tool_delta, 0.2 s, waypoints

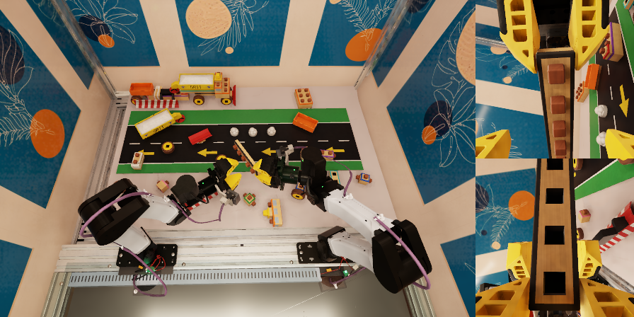R 63 758 392, -94 22 26, 18 97 -17, 31. L -5 770 400, 85 -4 52, 14 98 -15, 65. Camera 943, 0 87 50, 100 0 0

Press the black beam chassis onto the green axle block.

R487499497502497499469 L500499500501500500501
